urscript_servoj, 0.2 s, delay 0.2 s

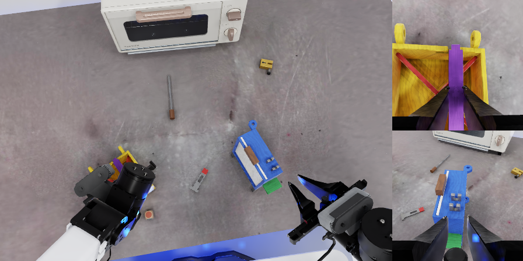R joints 26 29 31 -29 0 0, 226 -197 191, 79 38 -48, 43 -90 0, 21. L joints -36 89 49 -25 -24 -63, 313 161 60, 56 11 -82, 48 -85 21, 15. Camera 153 10 764, 34 -4 -94, -14 -99 0
servoj([0.4536, 0.5015, 0.5376, -0.5017, 0.0053, -0.0078]) # right
rq_move(195) # right
servoj([-0.6259, 1.5497, 0.8561, -0.4348, -0.4226, -1.1059]) # left
rq_move(210) # left

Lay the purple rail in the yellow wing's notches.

rq_move(197) # right
servoj([-0.6051, 1.5581, 0.8677, -0.4552, -0.3795, -1.1061]) # left
rq_move(255) # left
